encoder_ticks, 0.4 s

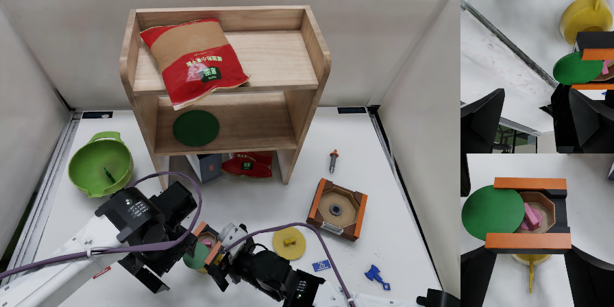R joints 61 80 28 33 5 3, 199 30 104, 54 78 -33, 82 -57 -1, 78. L joints -43 82 76 -84 0 -97, 149 118 167, -1 0 -100, 82 -57 -1, 77. Camera 0 11 831, 56 -2 -83, -1 -100 2
2744,2953,2361,2421,2110,2080,78,1557,2981,2912,1088,2053,939,77

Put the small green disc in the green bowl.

2744,2953,2361,2421,2110,2080,37,1563,3045,2954,1105,2053,945,78
